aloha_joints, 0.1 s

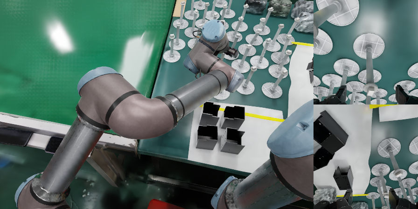R joints 44 -85 117 -156 -73 -22, 566 -588 219, 59 -20 -78, 32 95 0, 65. L joints 44 -37 57 -146 -84 -7, 772 -267 128, 49 -36 -79, 60 80 0, 84. Camera 9 8 880, 53 4 -85, 2 -100 -4
[0.768, -0.653, 0.988, -2.547, -1.467, -0.122, 0.95, 0.768, -1.486, 2.037, -2.720, -1.281, -0.375, 0.74]

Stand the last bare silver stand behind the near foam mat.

[0.765, -0.716, 1.046, -2.542, -1.464, -0.125, 1.00, 0.768, -1.486, 2.037, -2.720, -1.281, -0.375, 0.75]
